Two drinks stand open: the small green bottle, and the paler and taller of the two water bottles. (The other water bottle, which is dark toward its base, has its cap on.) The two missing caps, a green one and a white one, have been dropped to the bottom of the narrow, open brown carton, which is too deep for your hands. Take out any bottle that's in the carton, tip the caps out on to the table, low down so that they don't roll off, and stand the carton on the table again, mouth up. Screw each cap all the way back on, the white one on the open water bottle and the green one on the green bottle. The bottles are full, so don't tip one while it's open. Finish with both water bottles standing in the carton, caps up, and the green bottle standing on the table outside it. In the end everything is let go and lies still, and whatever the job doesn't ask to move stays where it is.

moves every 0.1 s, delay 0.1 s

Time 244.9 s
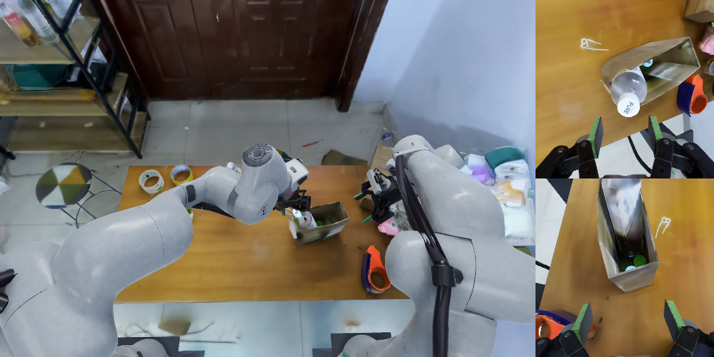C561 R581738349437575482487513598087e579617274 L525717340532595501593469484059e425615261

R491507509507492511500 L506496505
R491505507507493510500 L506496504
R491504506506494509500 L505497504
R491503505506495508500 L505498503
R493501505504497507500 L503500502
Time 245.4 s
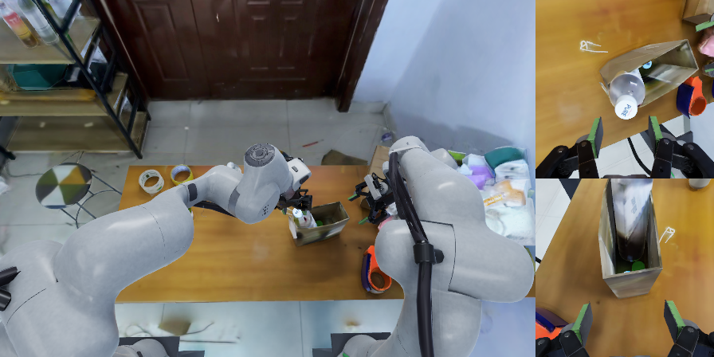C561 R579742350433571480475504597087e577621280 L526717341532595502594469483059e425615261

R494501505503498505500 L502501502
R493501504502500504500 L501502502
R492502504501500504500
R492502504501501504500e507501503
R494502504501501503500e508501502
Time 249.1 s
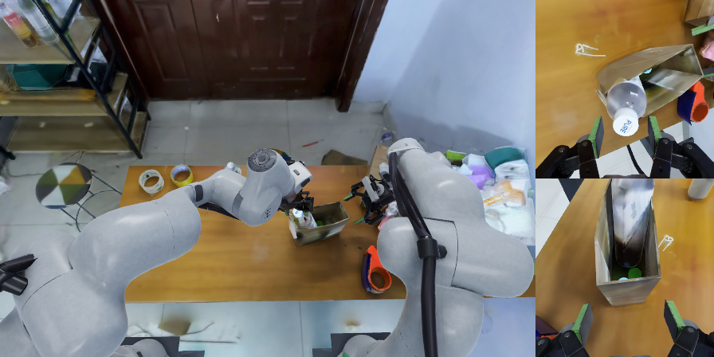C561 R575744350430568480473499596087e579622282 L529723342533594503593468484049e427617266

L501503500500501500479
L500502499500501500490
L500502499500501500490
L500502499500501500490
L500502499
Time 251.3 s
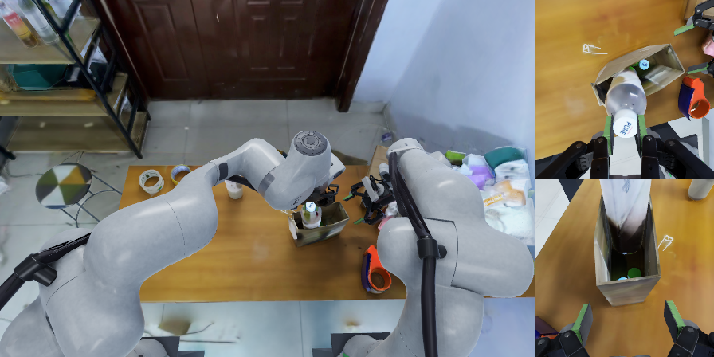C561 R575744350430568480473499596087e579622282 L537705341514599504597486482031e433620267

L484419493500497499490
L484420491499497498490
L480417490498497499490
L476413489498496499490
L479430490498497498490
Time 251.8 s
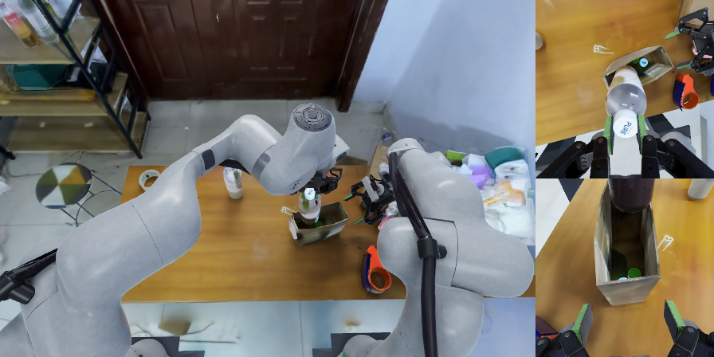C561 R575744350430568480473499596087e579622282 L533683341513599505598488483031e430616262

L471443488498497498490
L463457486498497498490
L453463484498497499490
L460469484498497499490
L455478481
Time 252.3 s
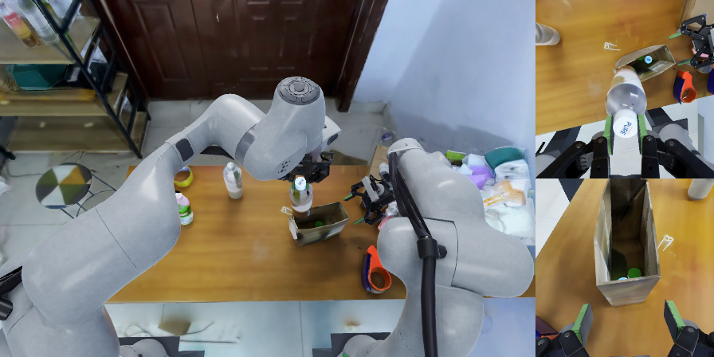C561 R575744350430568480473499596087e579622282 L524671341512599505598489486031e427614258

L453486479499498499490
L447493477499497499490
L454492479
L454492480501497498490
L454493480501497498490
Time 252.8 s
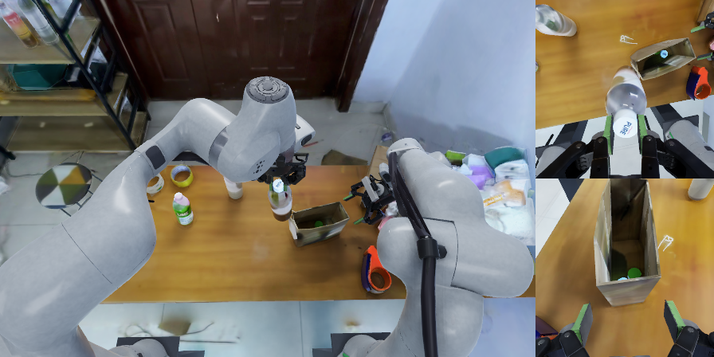C561 R575744350430568480473499596087e579622282 L509672339510600502599491488031e421611250

L450495480501497498490
L459493482501497497490
L458494482501497497490
L457494481501497497490
L453496481501497497490
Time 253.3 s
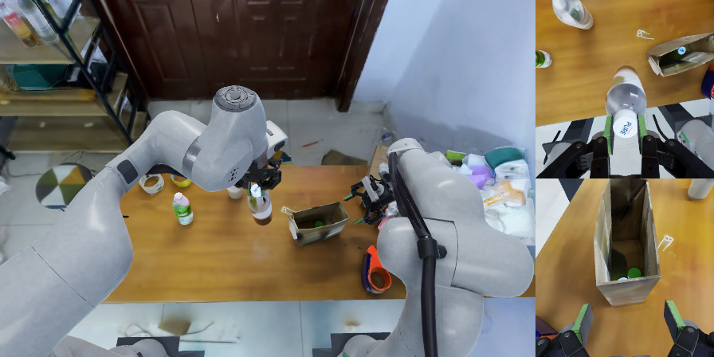C561 R575744350430568480473499596087e579622282 L495676338508600502599493490031e416609241

L461493482502497497490
L460494482502497497490
L459494481502497497490
L455496481502497497490
L463494483502497497490
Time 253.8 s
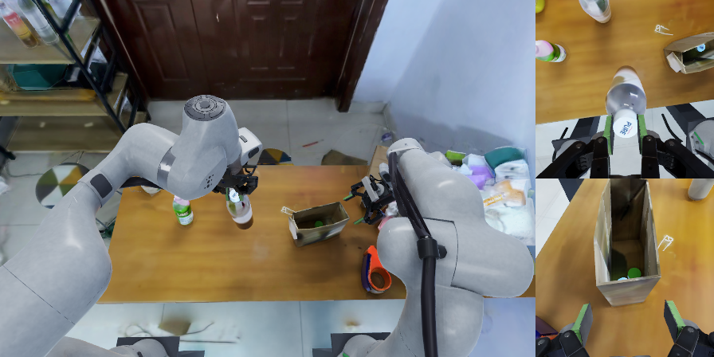C561 R575744350430568480473499596087e579622282 L480680336506600501600494492031e413608233

L462494482502497496490
L461495482502496496490
L456496481502496497490
L464494483502497497490
L463494483503497497490
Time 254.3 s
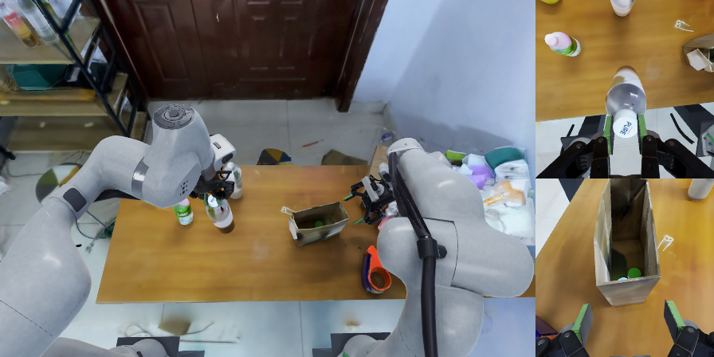C561 R575744350430568480473499596087e579622282 L465685334505600500600495495031e409608227

L462495483503497497490
L457497483503497497490
L464494485503497497490
L462495485503497498490
L460495485504497499490
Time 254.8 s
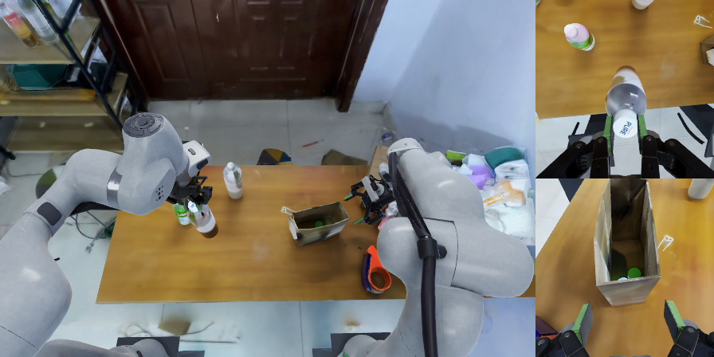C561 R575744350430568480473499596087e579622282 L451689332505600499600495497031e407609221

L455497485504497499490
L462495486504497500490
L459495486504497500490
L456496486504498501490
L451497486504498501490
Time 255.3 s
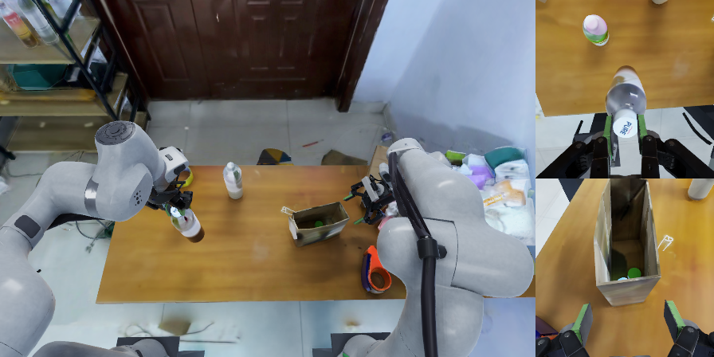C561 R575744350430568480473500596087e579622282 L438693330506600498600494500031e405610216

L459495487504498501490
L459495487504497501490
L458496487504497502490
L453497486504497502490
L461495487505498502490
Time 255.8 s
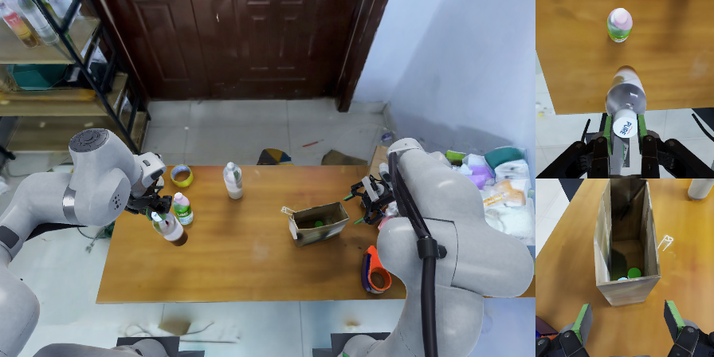C561 R575744350430568480473500596087e579622282 L424698328505600497600495502031e404611213

L460495487505498501490
L459495487505498502490
L454497486504497502490
L462495487504498501490
L461496487504498501490
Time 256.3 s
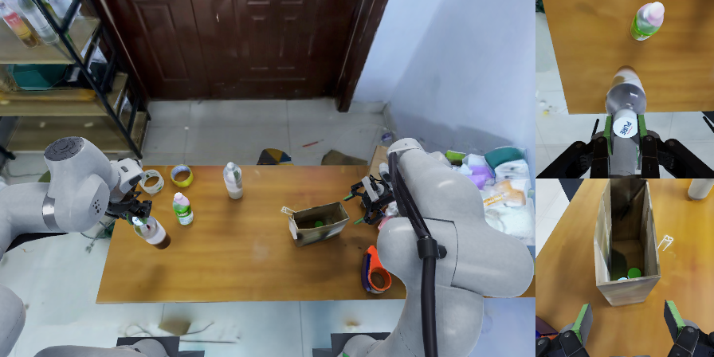C561 R575744350430568480473500596087e579622282 L409702327503600497600497505031e404611211

L459496488504498502490
L454498487504497502490
L463495488504497502490
L464498488504497502490
L466500490504498502490
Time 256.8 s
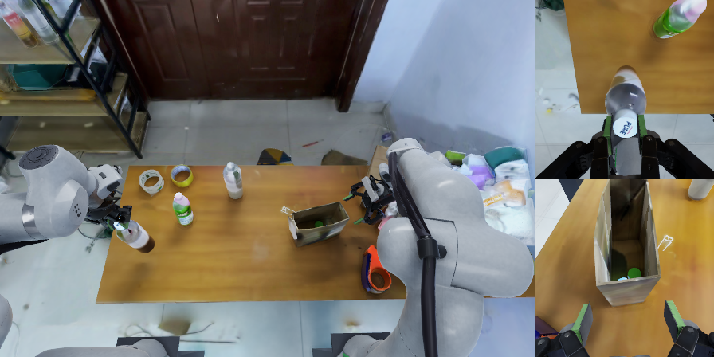C561 R575744350430568480473500596087e579622282 L395707325503600497600498507031e404611211

L467501490503498502490
L473499492503498501490
L479500493503498501490
L483501496503499502490
L485502497502499502490
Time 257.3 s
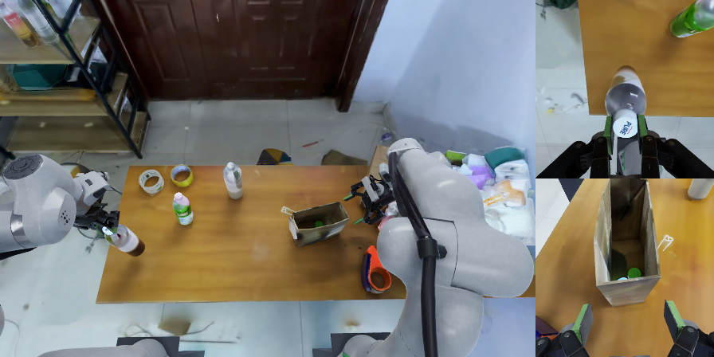C561 R575744350430568480473500596087e579622282 L386711323502600498600498509031e404611210

L486502497502499502490
L486500498
L488497499
L489497500
L491498500
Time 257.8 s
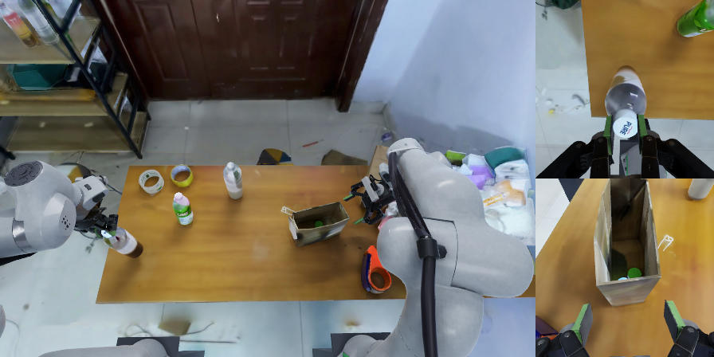C561 R575744350430568480473500596087e579622282 L384715322502600499600498509031e404611211

L491499500
L491499500
L491497500
L492494500
L492492500
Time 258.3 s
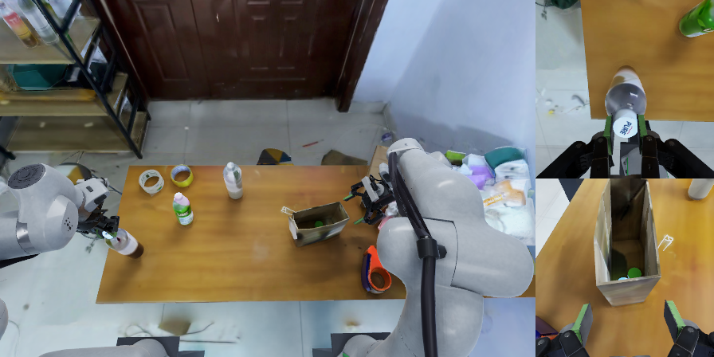C561 R575744350430568480473500596087e579622282 L383718322502600499600498509031e404611212

L492491500
L492490500
L492490500
L493490500
L496491500
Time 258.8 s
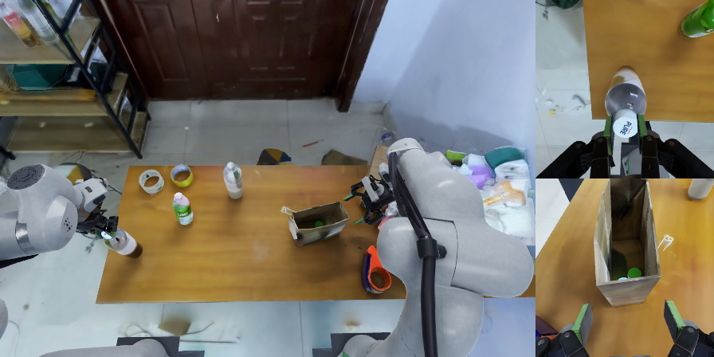C561 R575744350430568480473500596087e579622282 L382718322501600499600499509031e404611212

L498491500
L501493500
L502495498
L503496497
L503498496
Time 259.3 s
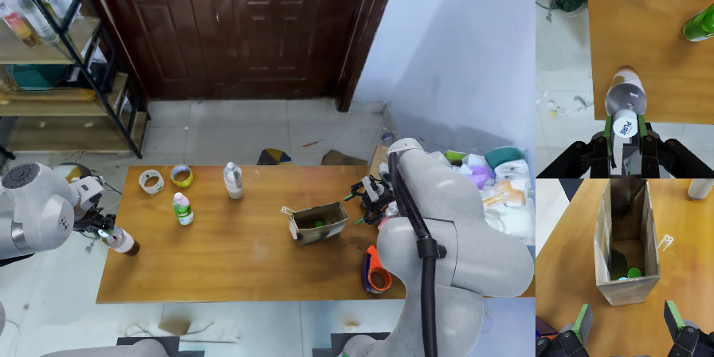C561 R575744350430568480473500596087e579622282 L381716323500600501600500510031e404611212

L502499496
L501501497
L501502498
L501502498
L501502499
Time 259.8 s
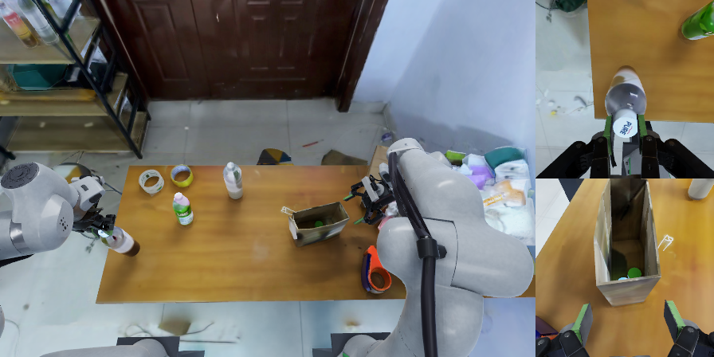C561 R575744350430568480473500596087e579622282 L381715322500600500600500509031e404611210

L500502499
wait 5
R496505500
R493510499500498500500
R489514498
R486516497
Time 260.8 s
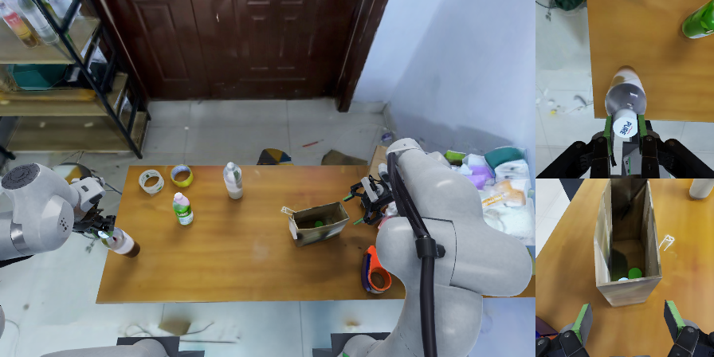C561 R575745350430568479472500596087e578622282 L381715322500600500600500509031e404611210

R483517497
R481518497
R479517497502501502500e503501501
R478518497502502503500e504500501
R479516497503502503500
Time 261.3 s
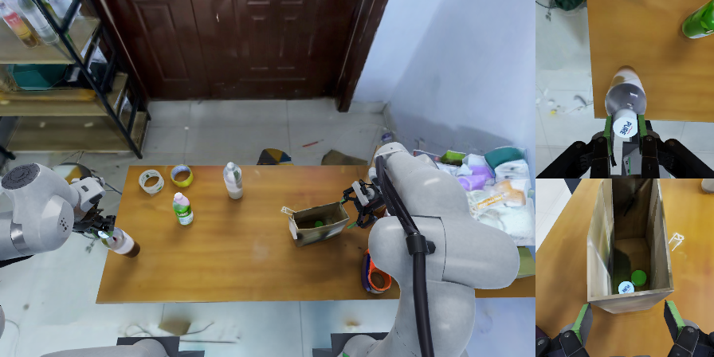C561 R570751348432570476469503595087e576624284 L381715322500600500600500509031e404611210

R481513497502503504500
R487509499503503504500
R490505500503503504500
R494502502503502504500
R495500503503502504500
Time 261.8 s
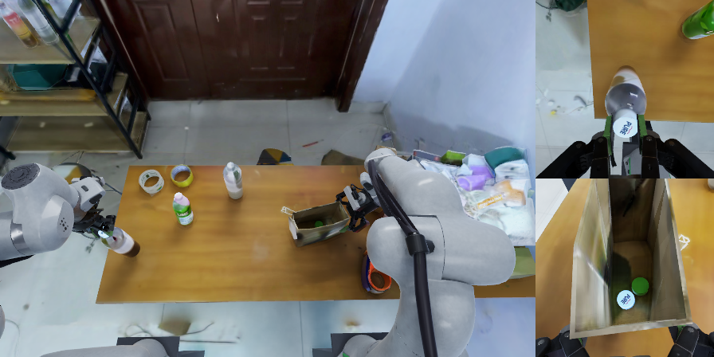C561 R565756347432570476470503595087e575625285 L381715322500600500600500509031e404611210

R496500503503502504500
R496500503503502504500
R496500503503502504500
R497500502502501503500
hold
hold
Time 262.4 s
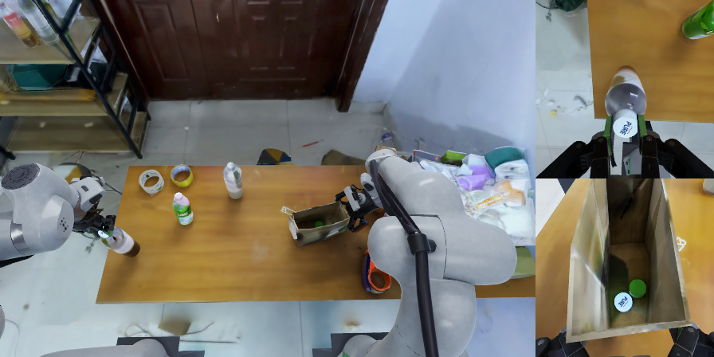C561 R564756347430568479471501596087e576625285 L381715322500600500600500509031e404611210

R499499500501500500473
R499499500500500500473
R499499500500500500473
R499499499500500500483
R499499499500500500483
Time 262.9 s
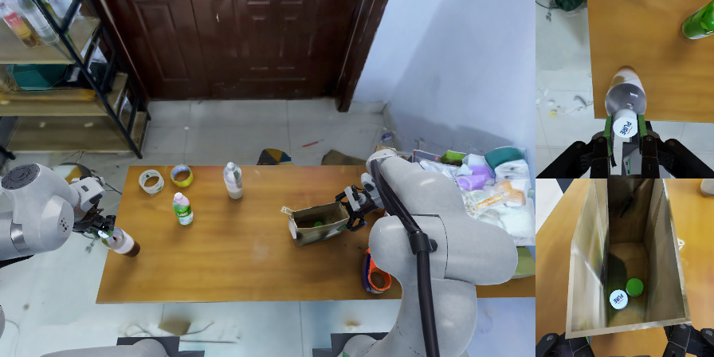C561 R564756348430568479471499596078e576624284 L381715322500600500600500509031e404611210

R499499499500500500483
R499499499
R499499499
R499499499
hold
R492488497502500492490
R486476494505500484490
R479466492507500477490e507460432
R474457488508500473490
R473456486508501472490
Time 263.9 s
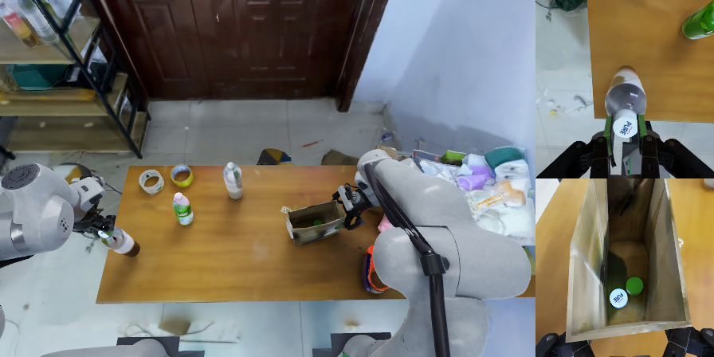C561 R561752348440578482471499596078e576619276 L381715322500600500600500509031e404611210

R473457485509501473490
R478457486509501474490
R484456490509502475490
R492455495509503475490
R498456499510504475490
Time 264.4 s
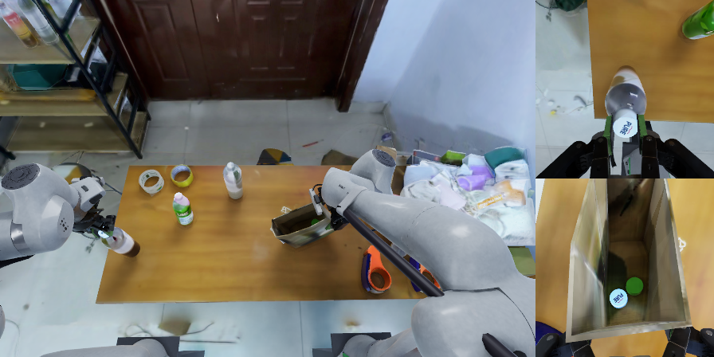C561 R551739343472596490471502596078e581610253 L381715322500600500600500509031e404611210

R505460503510504475490
R511465506510505474490
R517471507509506474490
R523475508508506473490
R526480510508507472490
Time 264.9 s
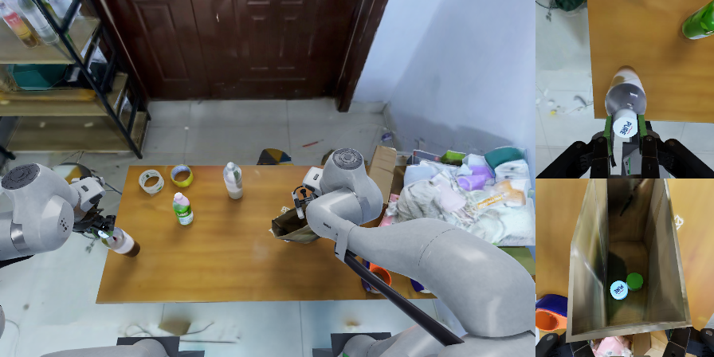C561 R550729342504600500474501597078e584608242 L381715322500600500600500509031e404611210

R527483513508507471490
R525487515508507471490
R524490518507507470490
R521495520507506470490
R519498522507506469490
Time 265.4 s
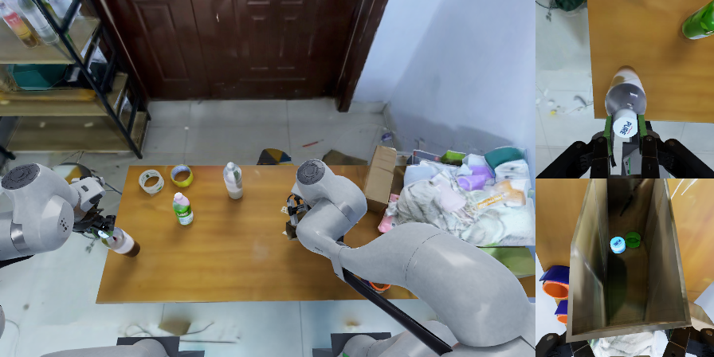C561 R558728340536593506480501598078e581608243 L381715322500600500600500509031e404611210

R513499522507506469490
R508499522507505469490
R496495521508504468490
R485492520508503468490
R474489518508502468490
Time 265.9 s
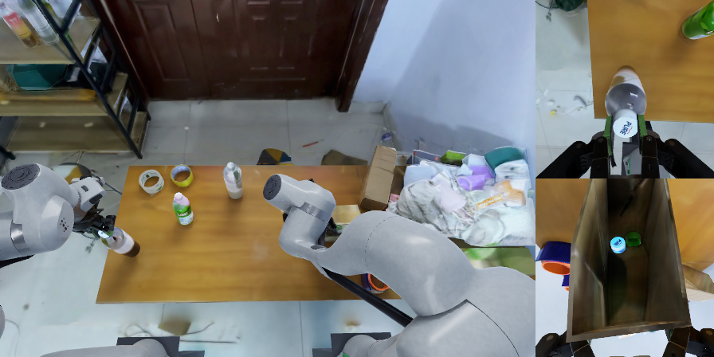C561 R561730340566575506486504599078e571611254 L381715322500600500600500509031e404611210

R466487518508501469490
R466487518508500472490
R469487519508500475490
R474488519508500478490
R479488518508500480490
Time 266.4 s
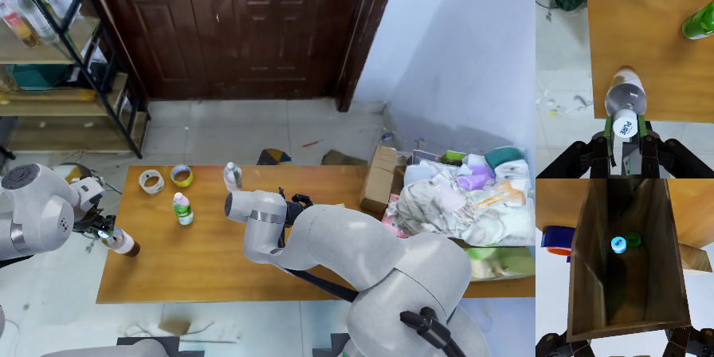C561 R550730339585552508487505599078e555618266 L381715322500600500600500509031e404611210

R481487518508500481490
R482487516508500481490
R486487516507500485490
R487488516507500485490
R488488516507500485490
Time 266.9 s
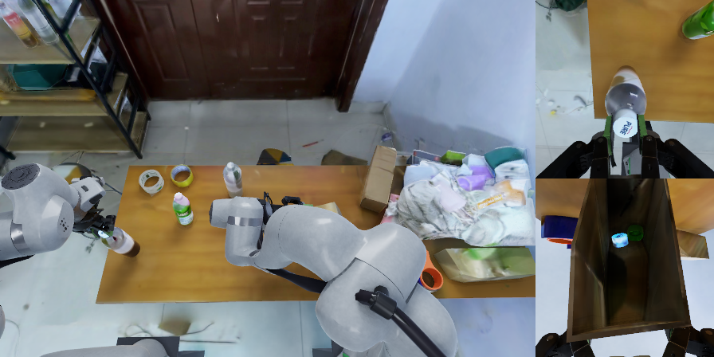C561 R544731339592537509488505599078e545626272 L381715322500600500600500509031e404611210

R490488515507499486490
R490488515508499485490
R489489514508499484490
R491488514508499482490
R493488515508499481490
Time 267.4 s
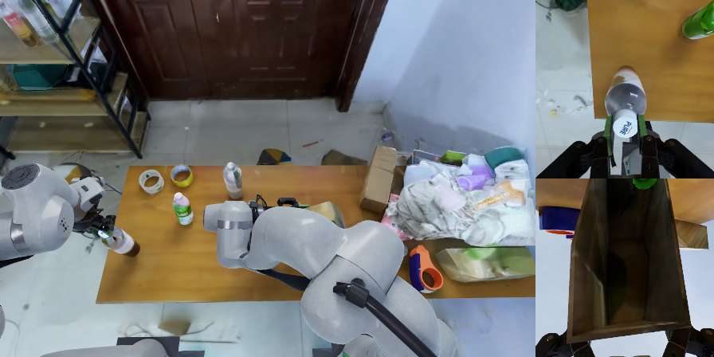C561 R541730339596526509489506599078e539632274 L381715322500600500600500509031e404611210

R497487516509499480490
R499485516509499480490
R499485516508499484490
R498485515508499489490
R496485514507499492490
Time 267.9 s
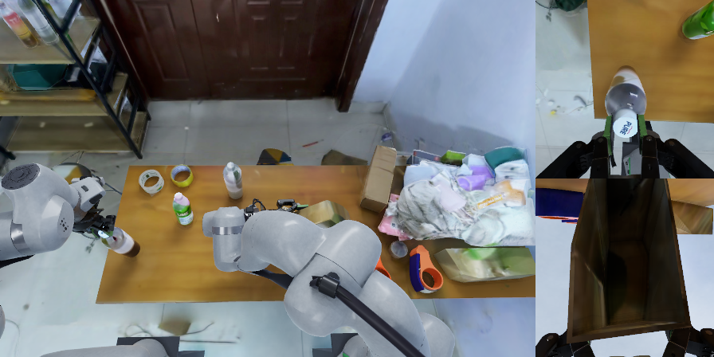C561 R542731340599510510489506599078e533639277 L381715322500600500600500509031e404611210

R496483513507498494490
R496483513507498494490
R497483512507498494490
R497487510506499495490
R498493506504499496490
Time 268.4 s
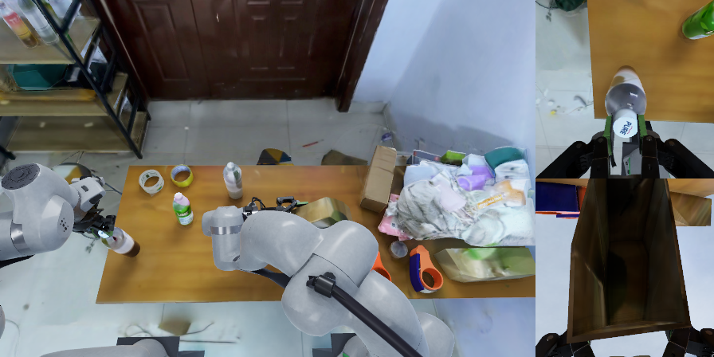C561 R541728342599506511489503599078e532640277 L381715322500600500600500509031e404611210

R499498504502500498490
R500501502
R500502500
hold
hold
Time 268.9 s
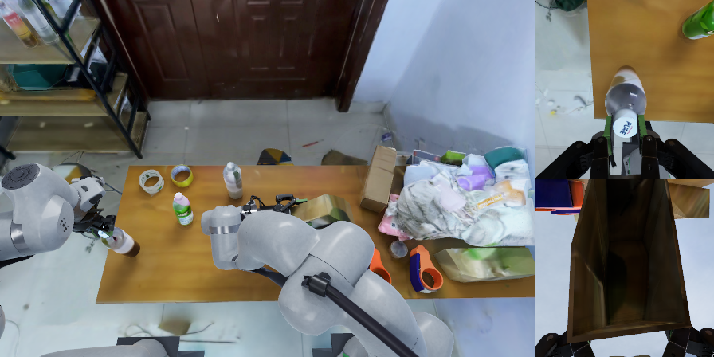C561 R541727343599503512488500599078e531641277 L381715322500600500600500509031e404611210

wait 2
R505485500498500508490
R510471500497500517490
R509464499496500525490
R509463497494500531490
R504471489493500533490
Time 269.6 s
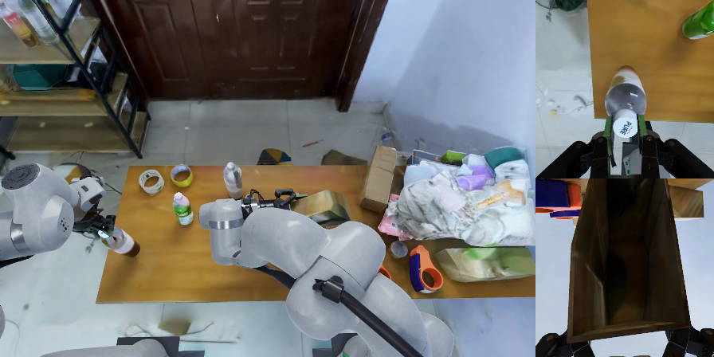C561 R540720346598514512488498599078e536635275 L381715322500600500600500509031e404611210

R498481484492499534490
R487494480492499533490
R478504477492498532490
R470511476493498532490
R464514475493498532490
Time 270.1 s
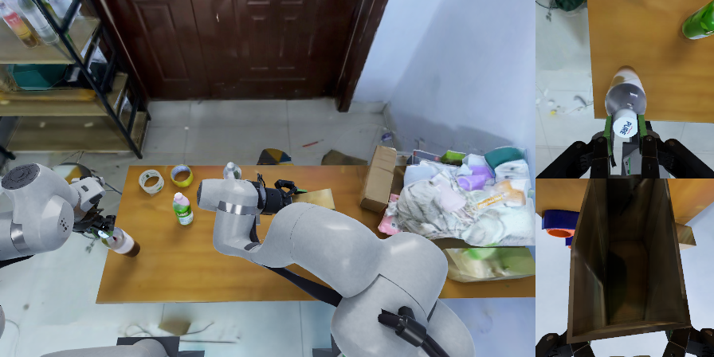C561 R536713343586549511489499599078e551620265 L381715322500600500600500509031e404611210

R460513474493498531490
R458511473493498530490
R467507478495498524490
R466506478495498523490
R463506477495498524490
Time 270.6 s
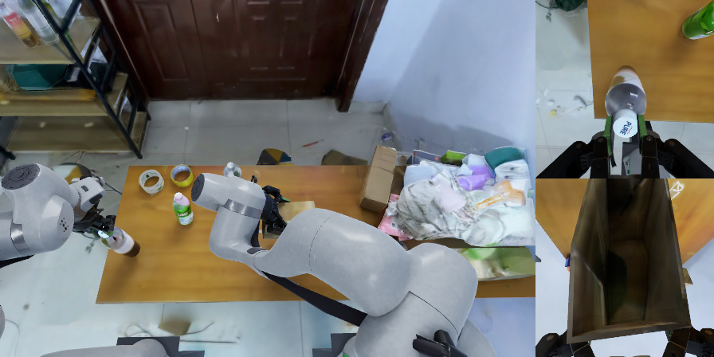C561 R521716337567574509487500599078e557615259 L381715322500600500600500509031e404611210

R463506478495498523490
R460505477496498523490
R458504476496498523490
R457504475496498523490
R455503475495498523490
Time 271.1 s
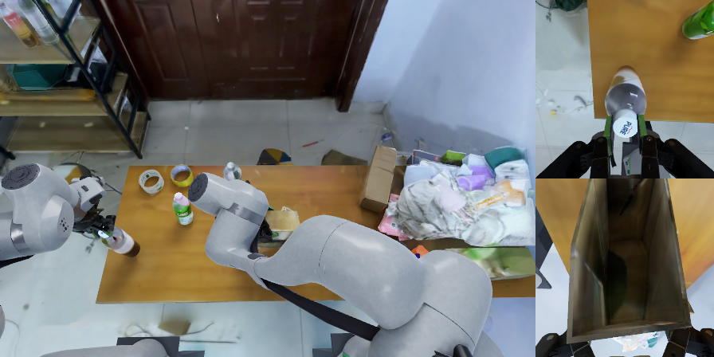C561 R507719330548587507486500599077e560613255 L381715322500600500600500509031e404611210

R454503474496499523490
R452502474496499523490
R463500480497499519490
R462501481497499519490
R459502481496499521490
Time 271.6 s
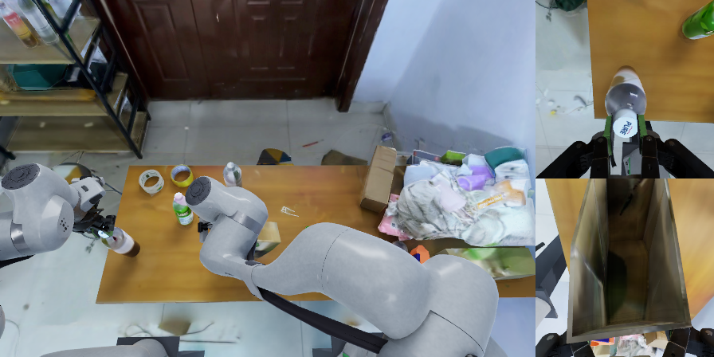C561 R492722323529596504484501599077e561612253 L381715322500600500600500509031e404611210

R453504479496499523490
R464501483497499518490
R463503485498499518490
R460505486497499520490
R455508487497499523490
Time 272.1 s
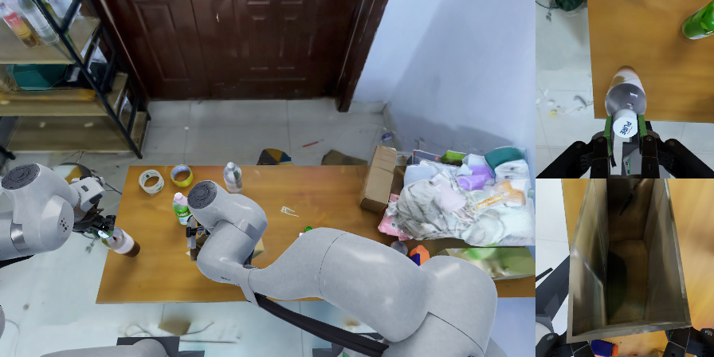C561 R479726318511599501482501598077e561612253 L381715322500600500600500509031e404611210

R453513489496500524490
R452518491496500525490
R458517495496500523490
R461522498496501524490
R462525501496501526490
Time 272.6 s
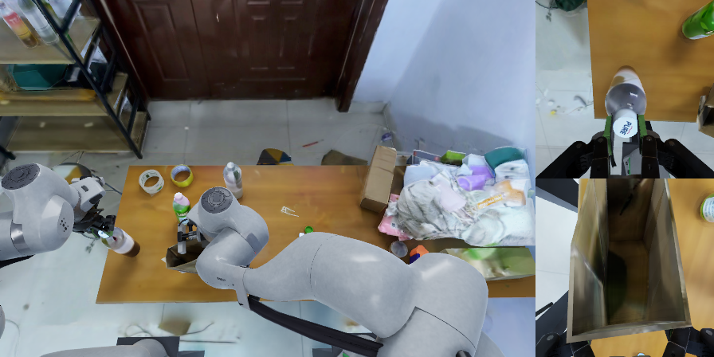C561 R464733314486599495480502598077e558614254 L381715322500600500600500509031e404611210

R473526505496502528490
R485525509497503527490
R499522513498504524490
R508518515499504522490
R512514515500504520490e510504521
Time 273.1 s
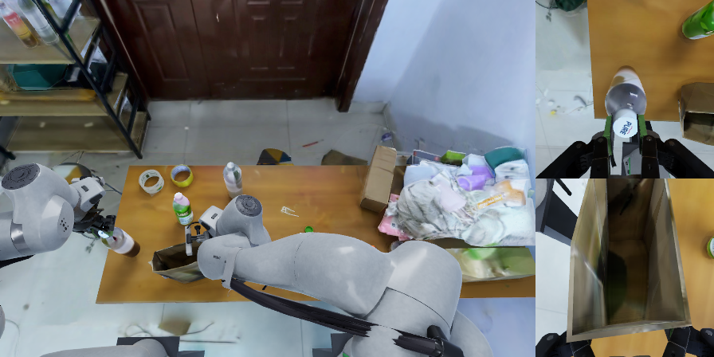C561 R456745312457589487478503597077e554617260 L381715322500600500600500509031e404611210

R513512515500504519490e511504522
R514512515500505517490
R514512515500505515490
R511508512500505510490
R509506509499504509490
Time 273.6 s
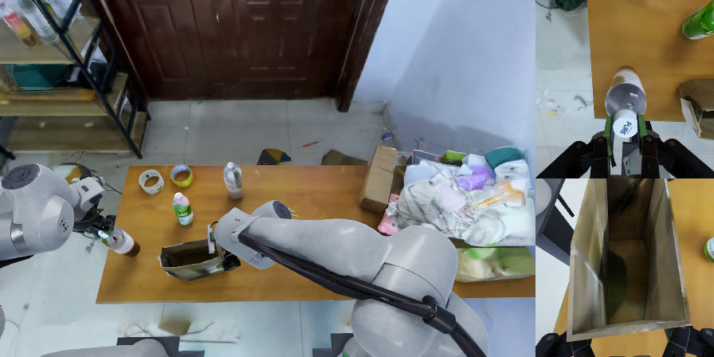C561 R460751314438577485477501597077e556619268 L381715322500600500600500509031e404611210

R507503507499504509490
R506501507499504509490
R508502508499504508490
R507500508499504506490
R507501507500504504490
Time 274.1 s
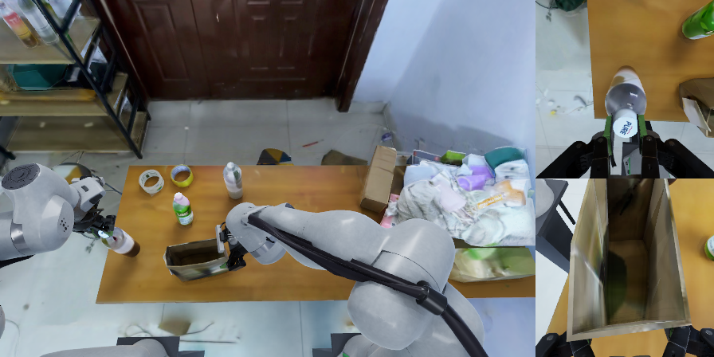C561 R462755315431571484477500597077e557621272 L381715322500600500600500509031e404611210

R505502506500505504490
R504503506500505503490
R504501506500504503490
R505501506500504502490
R505500507500504502490
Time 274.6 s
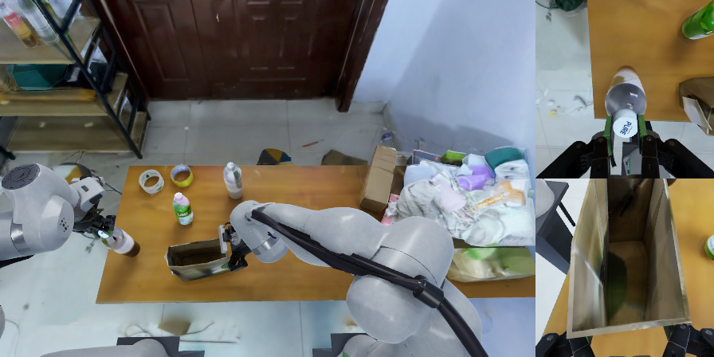C561 R462756315429569484477500597077e557622274 L381715322500600500600500509031e404611210

R505500507500505501490
R505500507500505501490
R505500507500505501490
R505501506500504501490
R505501505
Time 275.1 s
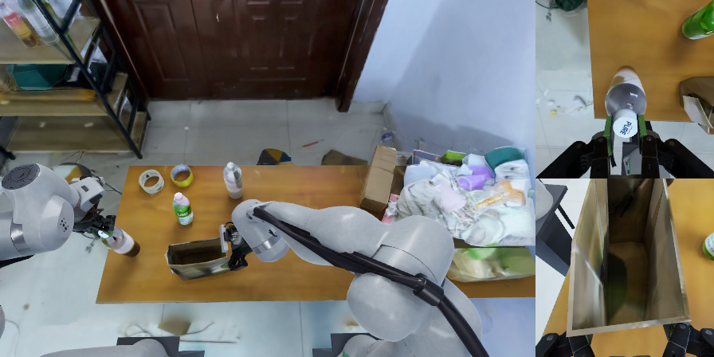C561 R462756315428568485479500598077e558622275 L381715322500600500600500509031e404611210

R504501503
R503501500
R501501499
R501501498
R501501498
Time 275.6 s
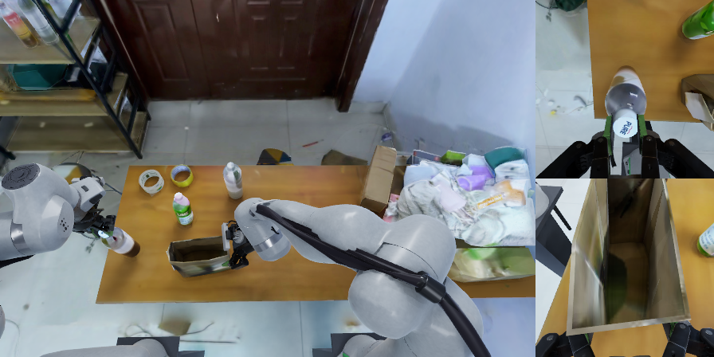C561 R463756317427567486481500598077e558622275 L381715322500600500600500509031e404611210

R501500499
R502500499
R502500499
R502500499
R501500499
R502500499
R501500499500500499514
R501500499500500499511
R501500499500500499511
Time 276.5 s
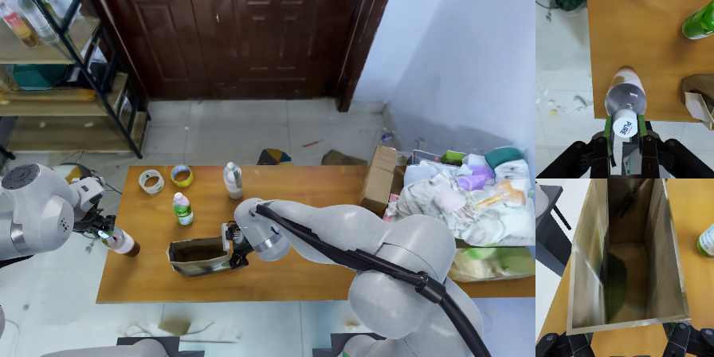C561 R463756317427568486481500598079e558622275 L381715322500600500600500509031e404611210

R501500499500500499506
hold
R498497501
R498497501
R498498501
